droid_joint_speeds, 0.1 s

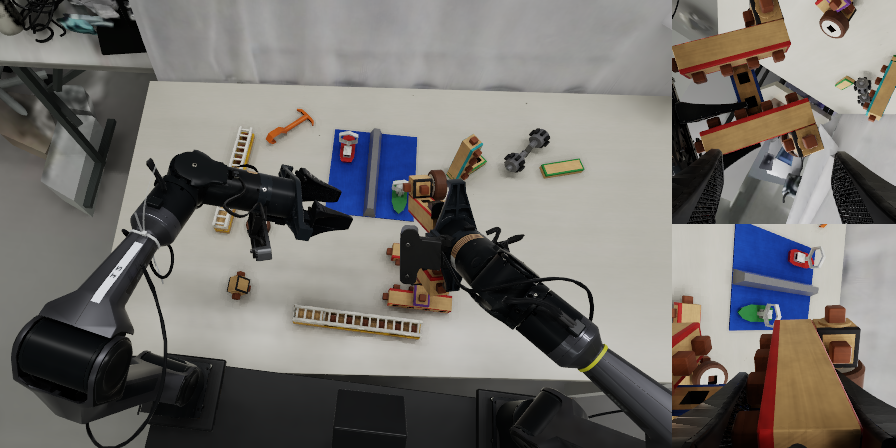R joints 51 71 -61 -29 51 -39, 268 -99 292, 66 20 -73, 72 13 69, 43. L joints -11 82 -59 -70 66 -110, 265 56 305, 12 -90 -42, 84 32 -45, 62. Camera -38 35 950, 39 3 -92, 11 -99 2

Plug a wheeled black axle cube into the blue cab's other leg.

[-0.60, 0.24, -0.41, 0.60, 0.40, -1.04, 1.00, 0.00, 0.00, 0.00, 0.00, 0.00, 0.00, 0.37]
